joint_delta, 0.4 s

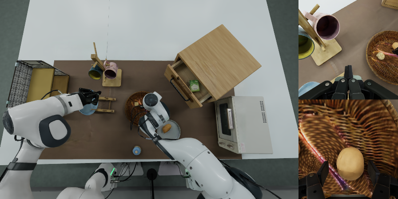R joints 33 30 1 -97 2 127 30, 541 8 26, -2 2 -100, 7 -100 -2, 71. L joints -15 -10 8 -124 -26 139 50, 604 305 276, 45 -35 -82, -61 -79 1, 0. Camera 465 13 868, 16 -1 -99, -1 -100 1

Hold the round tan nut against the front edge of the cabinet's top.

R503503496506483497513461 L500500500500500500500499
